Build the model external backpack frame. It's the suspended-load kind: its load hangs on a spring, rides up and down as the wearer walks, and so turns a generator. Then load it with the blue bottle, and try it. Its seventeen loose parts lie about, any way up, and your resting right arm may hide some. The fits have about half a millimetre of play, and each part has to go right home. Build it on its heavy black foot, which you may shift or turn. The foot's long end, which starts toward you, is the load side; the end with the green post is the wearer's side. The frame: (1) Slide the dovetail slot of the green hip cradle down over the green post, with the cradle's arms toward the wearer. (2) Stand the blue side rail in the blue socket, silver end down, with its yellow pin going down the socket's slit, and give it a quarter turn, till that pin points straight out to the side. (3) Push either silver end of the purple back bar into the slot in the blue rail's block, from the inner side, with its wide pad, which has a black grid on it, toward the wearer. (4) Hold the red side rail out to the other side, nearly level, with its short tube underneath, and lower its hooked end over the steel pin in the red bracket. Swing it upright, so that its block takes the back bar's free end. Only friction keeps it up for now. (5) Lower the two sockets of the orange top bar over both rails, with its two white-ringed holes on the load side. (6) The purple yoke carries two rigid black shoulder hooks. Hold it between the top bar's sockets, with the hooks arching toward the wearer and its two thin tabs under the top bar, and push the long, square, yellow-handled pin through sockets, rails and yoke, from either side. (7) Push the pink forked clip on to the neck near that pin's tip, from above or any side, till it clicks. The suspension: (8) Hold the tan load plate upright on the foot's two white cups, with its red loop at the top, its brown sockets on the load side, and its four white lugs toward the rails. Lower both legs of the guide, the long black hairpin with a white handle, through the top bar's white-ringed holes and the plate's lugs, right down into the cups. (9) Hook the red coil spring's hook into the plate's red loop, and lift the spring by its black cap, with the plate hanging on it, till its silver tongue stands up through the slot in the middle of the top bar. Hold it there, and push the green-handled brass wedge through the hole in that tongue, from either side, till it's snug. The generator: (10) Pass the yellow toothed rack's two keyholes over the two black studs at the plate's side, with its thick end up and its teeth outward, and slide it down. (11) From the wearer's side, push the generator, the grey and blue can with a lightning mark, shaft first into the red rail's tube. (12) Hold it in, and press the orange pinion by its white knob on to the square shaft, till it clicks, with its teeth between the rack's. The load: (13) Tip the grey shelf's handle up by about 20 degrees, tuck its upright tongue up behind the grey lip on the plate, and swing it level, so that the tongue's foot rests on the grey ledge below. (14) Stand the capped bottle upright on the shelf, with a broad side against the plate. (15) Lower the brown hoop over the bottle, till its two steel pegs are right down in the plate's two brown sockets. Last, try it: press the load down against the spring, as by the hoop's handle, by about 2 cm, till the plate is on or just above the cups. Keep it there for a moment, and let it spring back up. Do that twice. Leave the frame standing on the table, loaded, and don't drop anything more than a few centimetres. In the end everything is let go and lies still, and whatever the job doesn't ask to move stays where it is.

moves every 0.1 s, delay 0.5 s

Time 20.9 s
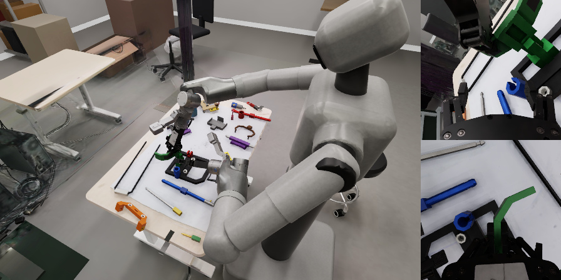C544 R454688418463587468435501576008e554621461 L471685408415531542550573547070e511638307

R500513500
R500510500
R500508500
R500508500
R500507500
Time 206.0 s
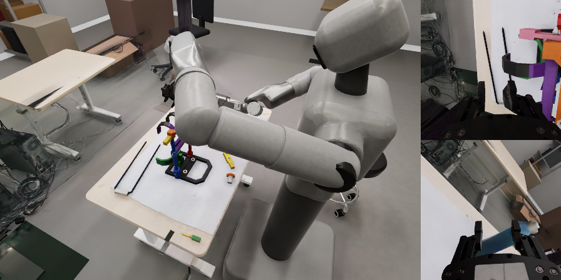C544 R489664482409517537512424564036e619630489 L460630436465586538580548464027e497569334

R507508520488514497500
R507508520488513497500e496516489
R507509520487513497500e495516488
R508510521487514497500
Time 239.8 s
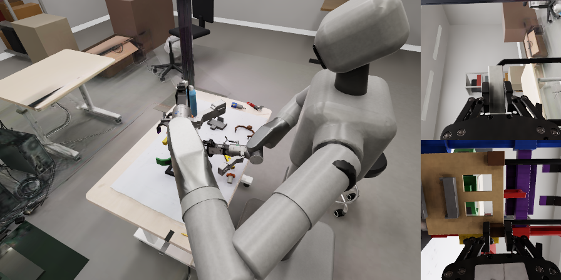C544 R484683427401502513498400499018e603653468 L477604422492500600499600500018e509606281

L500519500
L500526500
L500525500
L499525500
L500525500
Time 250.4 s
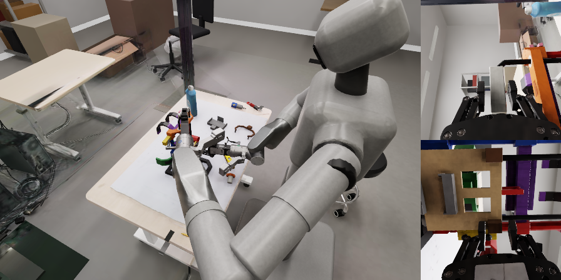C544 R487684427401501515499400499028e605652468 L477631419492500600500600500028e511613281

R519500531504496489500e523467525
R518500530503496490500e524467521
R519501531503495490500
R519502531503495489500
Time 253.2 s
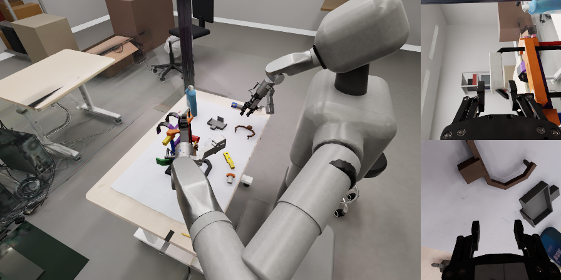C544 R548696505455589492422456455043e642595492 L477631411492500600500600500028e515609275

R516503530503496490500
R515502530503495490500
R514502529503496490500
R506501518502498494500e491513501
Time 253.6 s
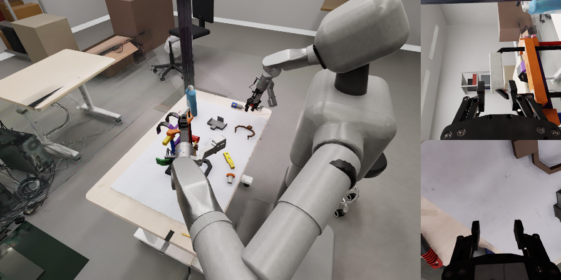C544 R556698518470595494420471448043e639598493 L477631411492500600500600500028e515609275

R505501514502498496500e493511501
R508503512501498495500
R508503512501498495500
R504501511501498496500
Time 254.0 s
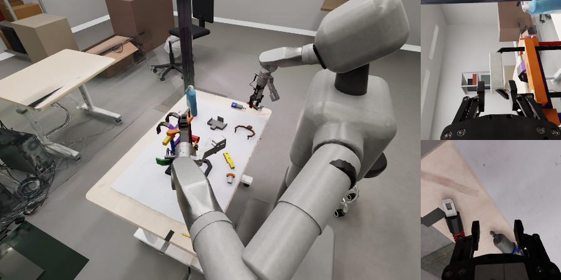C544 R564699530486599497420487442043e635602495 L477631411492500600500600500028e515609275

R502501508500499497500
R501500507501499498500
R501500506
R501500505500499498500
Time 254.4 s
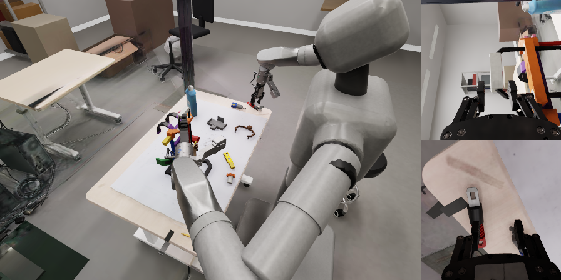C544 R568700537494600499421495439043e631606495 L477631411492500600500600500028e515609275

R502501505500499498500
R501501505501499498500e494497502
R500500503e495495502
R499499502
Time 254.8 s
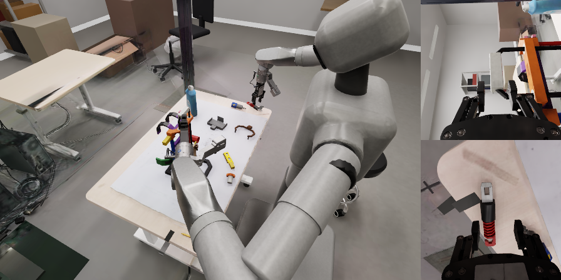C544 R570700540499600500422499438043e629607495 L478631411492500600500600500028e515609275

R498499501
hold
hold
R499511500
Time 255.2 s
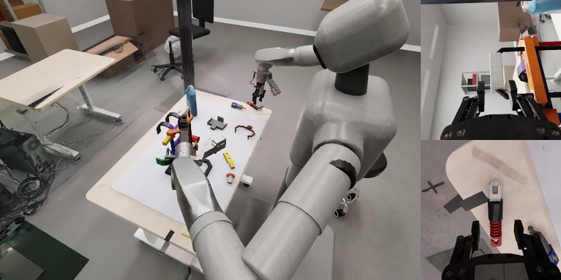C544 R572701542502600501422502437043e627607496 L478631411492500600500600500028e515609275

R499519499
R501522497
R501514498
R501512499
R500511500
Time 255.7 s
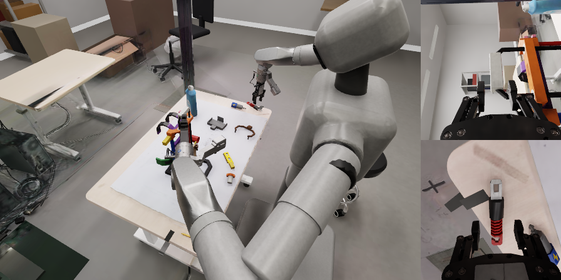C544 R571701543501600501422502437043e626607496 L478631411492500600500600500028e515609275

R500511498
R500508498e495497501
R500508499e495496502
R501506501
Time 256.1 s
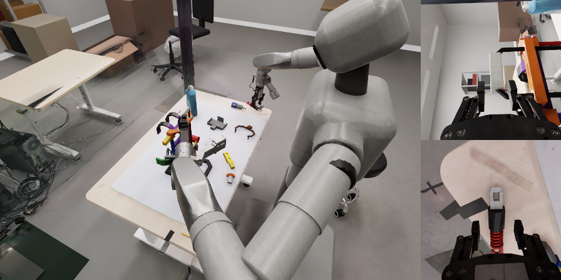C544 R571707543501600501422502437043e624609496 L478631411492500600500600500028e515609275

R500506500
R499507499
R500505499
R500502499500499500460
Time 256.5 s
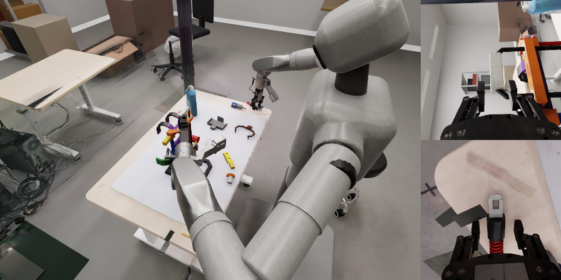C544 R571711542501600501422502437043e623610496 L478631411492500600500600500028e515609275

R500501500500499500460
R500501499500499500469
R500501499500500500479
R500501499500500499479
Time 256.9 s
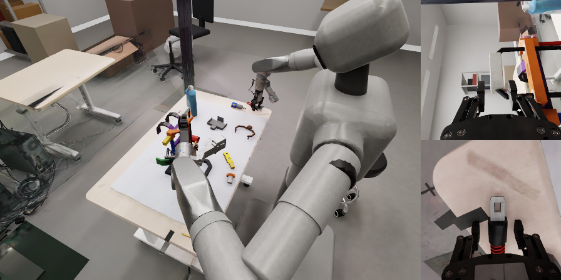C544 R571713543501600501422502437043e622610496 L478631411492500600500600500028e515609275

R500501499500500499479
hold
hold
hold
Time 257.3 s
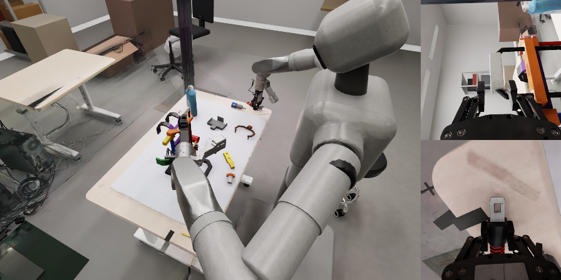C544 R571713543501600501423502436022e621610496 L478631411492500600500600500028e515609275

hold
R500491499 L502508488493501501500
R500481500 L503516476485503502500
R499473502 L502518471483503503500
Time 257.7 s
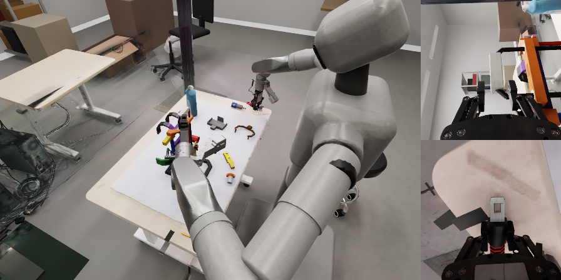C544 R571713543502600501423502436022e621610496 L478631411492500600500600500028e516609275

R498472503 L502518471483503503500
R498483502 L503520471483503503500
R499494501 L502520472483503503500
R500499500 L503522472483503503505
L503521472484503503505
L501512483491502502500
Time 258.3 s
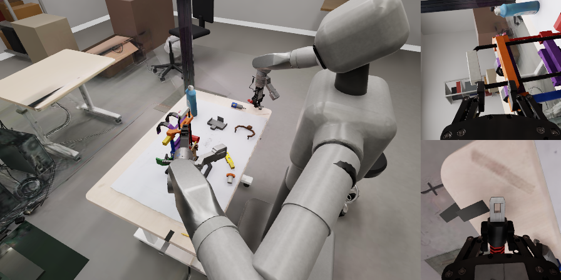C544 R572707542503600501423503436022e623608496 L479638402496521598497598479028e520604270

Re499493501 L501513484491502502500
Re499492501 L503521477485503502500
R501497502 L502514484490502501500
R499498501 L502513485491502501500
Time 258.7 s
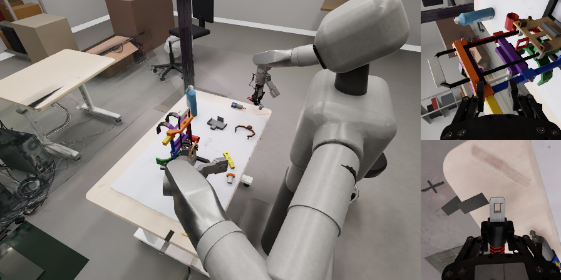C544 R571704543502600501423502436022e624606496 L481648390499545589492589455031e524600266

L503521477486503502500
L502515483490502502500
L502514484490502502500
L503522477486503502500
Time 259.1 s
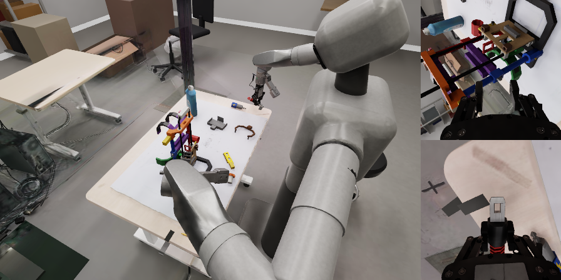C544 R571704543503600501423503436022e624605497 L482655382500560580488580441033e526598265

L503516484490502501500
L503516485490502501500
L504522479486503502500
Re499493501 L504517485490503501500
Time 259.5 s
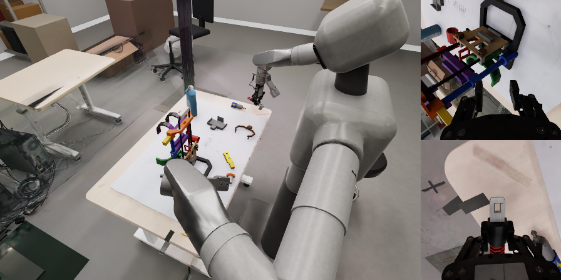C544 R571704543502600501423503436022e624605497 L482662374501572570484569429033e526598265

Re498493501 L504517486491503501500
R501498502 L503523479487503502500
L505518484489502501500
L506519485490503501500
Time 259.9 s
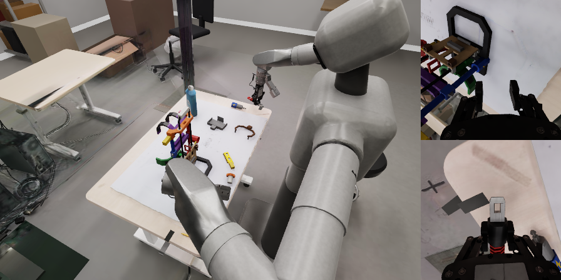C544 R571704543502600501423502436022e624604497 L483670365501583555480554418033e526598265

L505524480487503501500
L505521484489502500500
L504520486490502501500
L502523482489502502500
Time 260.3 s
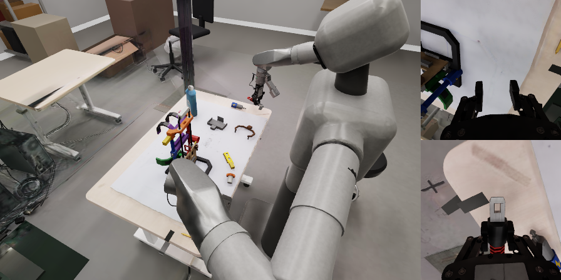C544 R571704543502600501423502436022e623603497 L484678357501591541476540411033e525599266

L505522483489502501500e496512505
L503513492494501500500e498509503
Re498494501 L503511496496501499500
Re498493501 L501511493495501500500
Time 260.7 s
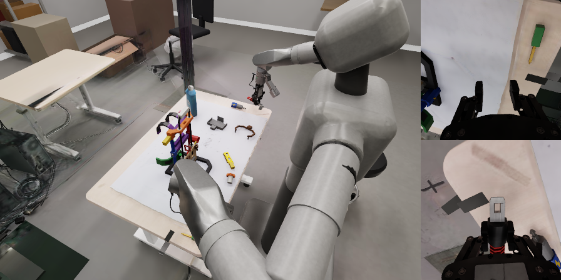C544 R571704543502600501423502436022e623603497 L486686350500597525472524407033e523600267

L502512492495501500500
R498500500 L502510493496501500500
R498500499 L502508495497501500500
L501507496497501500500
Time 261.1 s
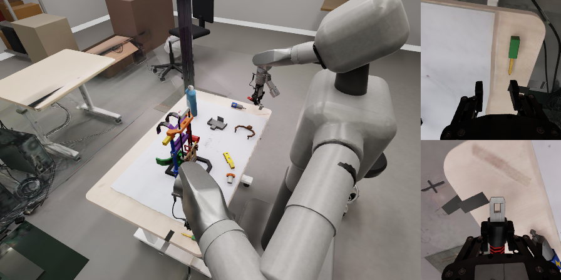C544 R571704543502600501423502436022e623603497 L486692344499599513470512405033e522603268

L501507496497500500500
L501507497497500500500
L501507497
L501505497498500500500
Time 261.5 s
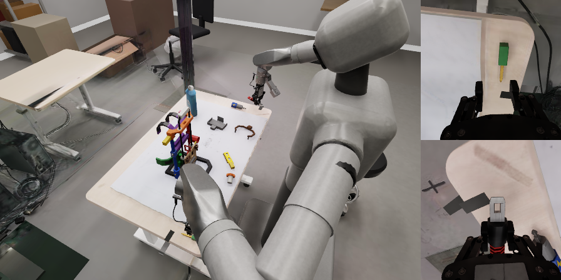C544 R572704543502600501423503436022e623601497 L487696341498600506468506405033e520604270

L501503498
L501502501
L501501501
hold
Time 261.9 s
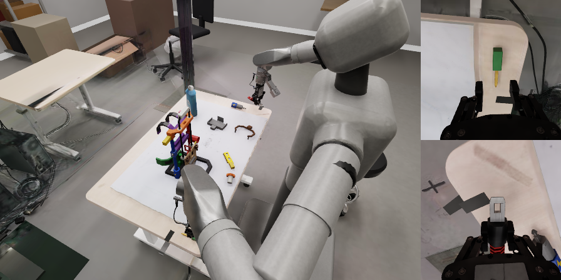C544 R571703543502600501423502436022e623601497 L487698339498600502468501405033e520605270

hold
hold
hold
L500512500500501500500
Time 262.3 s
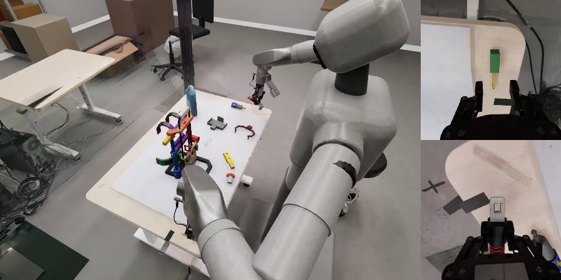C544 R571704543502600501423502436022e623601497 L487699339498600501468500405033e519606271

L500521500500502499500
L502523499499502498500
L501514499
L501511500
L500511501
L501511501
L501509501
L501508500
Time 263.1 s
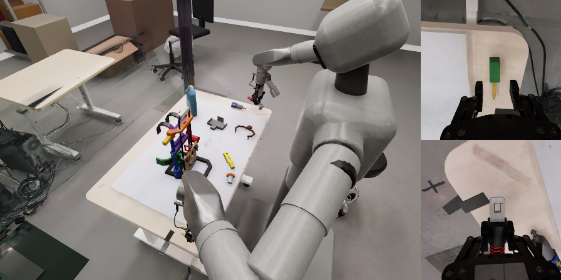C544 R571704543502600501423502436022e623601497 L487706338498600500466500406033e518608272

L500508500
L500508500
L500507501
L501504501500501500467
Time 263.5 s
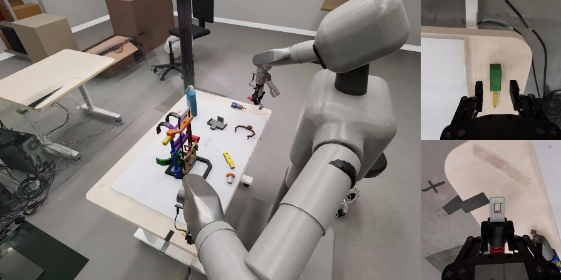C544 R571704543502600501423502436022e623601497 L487710338499600500465499406033e517610273

L500502501500501500467
L501501501500501500479
L501500501500500500488
L501500501501500499487
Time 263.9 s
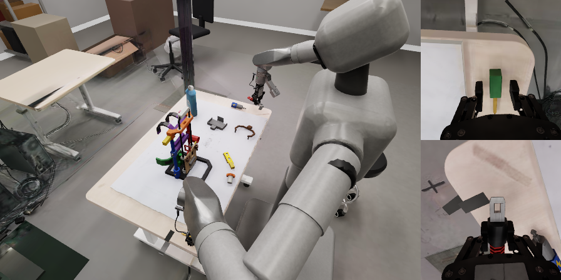C544 R571704543502600501423502436022e623601497 L487713338499600500465499406033e517611274

L501501500501500499487
hold
hold
hold
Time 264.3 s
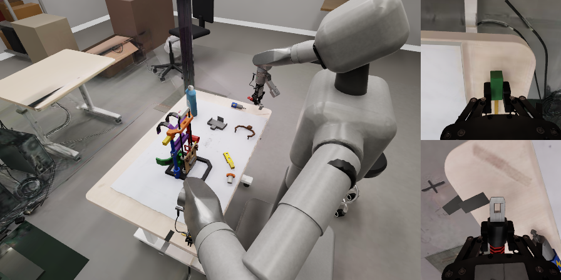C544 R571704543502600501423502436022e623601497 L487713338498600500465499406014e517611274

hold
R493495491496506504490 L500485500
R486489483491512507490 L500470501
R492491491494508504490 L496476503
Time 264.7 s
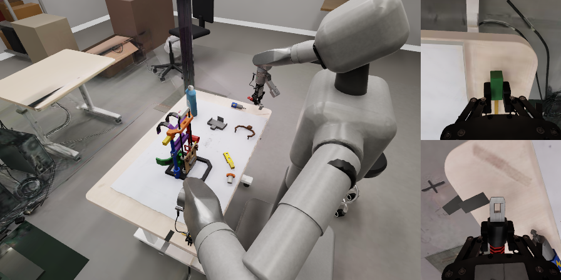C544 R571704543502600501423502436022e623601497 L487713339499600501465500406014e517611274

R492491491495508504490 L494481514508497501490
R487489482492512507490 L494480523513494500490
R484488478490513508490 L490480529516491500490
R483489477490513508490 L491485531517491499490
R482490475490514508490 L492487530516491499490
R483491474490514507490 L492488529516490499490
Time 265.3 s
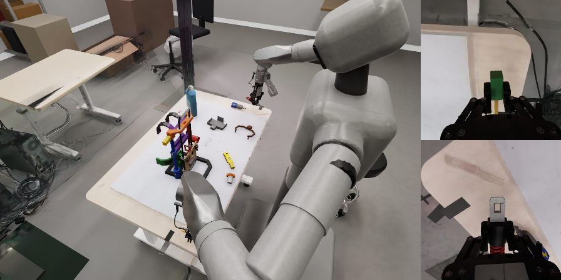C544 R566701537495600492416491446022e624601497 L487706340500600502466502406014e518608272

R483492473490513507490 L492489529516491499490
R483493472490512507490 L492489528515491499490
R492497482494507504490 L494493517509494500490
R491496482494508504490 L495493516509495500490
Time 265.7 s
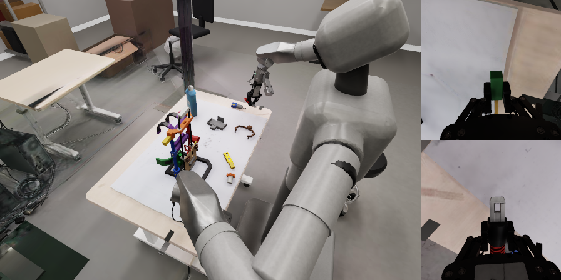C544 R558696527480596480410474466022e627599497 L485699352500597525477525406014e520606270

R485494475491512506490 L494490524514493499490
R490496480494508504490 L495493518510494499490
R491497480494507504490 L495494516509494499490
R484493475492511507490 L494490525513493499490
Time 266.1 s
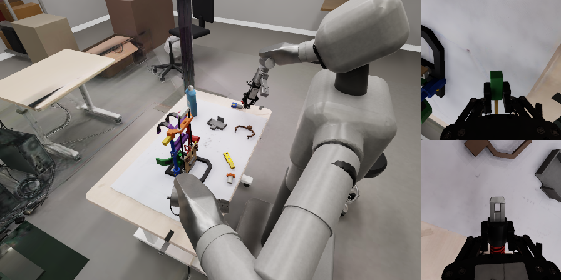C544 R550692517466590472409462487022e631598496 L482695363497589545489545411014e521606270

R489496479493508505490 L495493519510495499490
R490496479493508504490 L496493519510495499490
R485494476492511506490 L494490525513493499490
R490496478494507505490 L497493520510495499490
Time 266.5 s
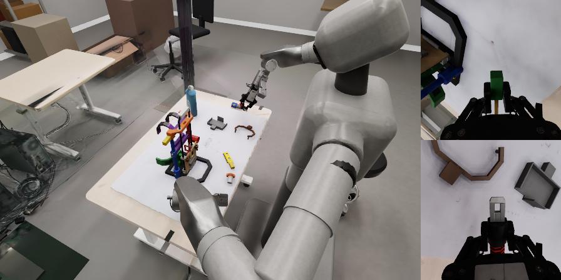C544 R545690508456584468411455502022e634598495 L480692371494581558497558418014e521607270

R491496478494507504490 L497493519510494499490
R485493474492511506490 L494490524513492499490
R489495477493508504490 L497493520510495499490e501513504
R490496477493508504490 L497493520510495499490e501515505
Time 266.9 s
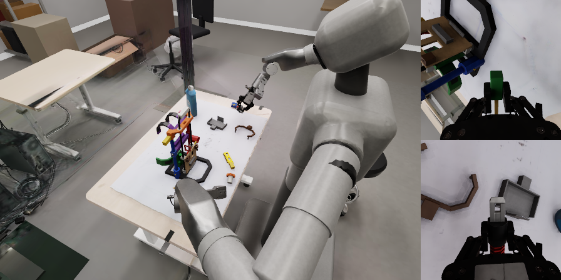C544 R538687499445576467417448520022e637597494 L478689380489571570505570429014e521609270

R485492476492511506490 L494490525514493499490
R490495477493508504490 L497493520511495499490
R490495478493508505490 L499498508504498500490
R485492474492511506490 L499498502
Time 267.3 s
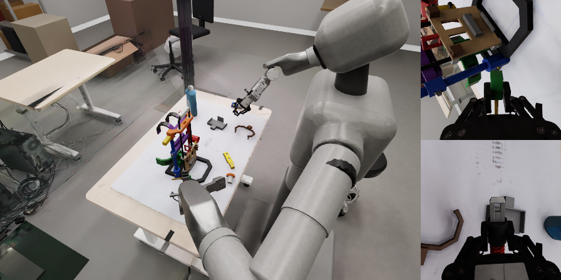C544 R532685489435568467424445536022e639596493 L476686388483559579512581442014e520612272

R490495476493507504490 L499498502
R489494475493507505490 L499498502
R484492475492511506490 L499498502
R489495475493507504490 L499498501
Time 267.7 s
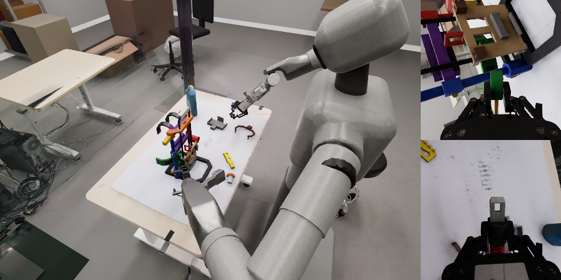C544 R526682481426560470434444551022e640597493 L475683395478548585516588455014e520617274

R489494475493507505490 L499498501
R485492474491511506490 L499498501
R489494475493507504490 L499498501
R489494476493507504490e490516501 L499498501
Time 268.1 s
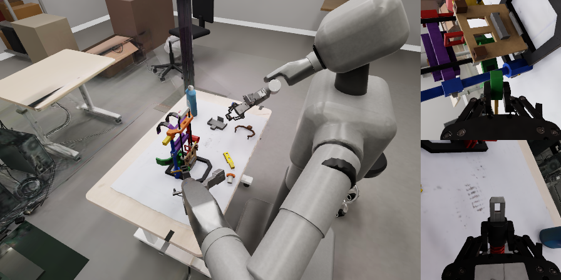C544 R520678472417551476448445565022e638598494 L475683396477548585517588455014e520617274

R484491475491511507490e485522501 L500498501
R489495476493507505490
R489496476493507504490
R484490476491511506490
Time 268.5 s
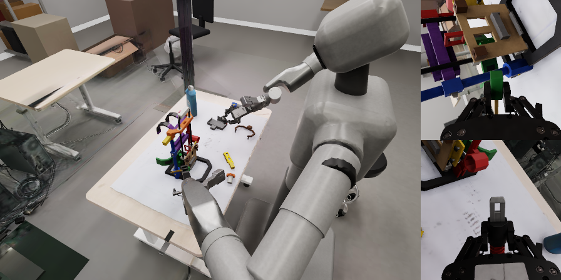C544 R514675463411541482461449577022e634601495 L474683396477547585516588455014e520617274

R489493476493506505490
R488493478493507505490
R482491478491512507490
R487494478493506505490
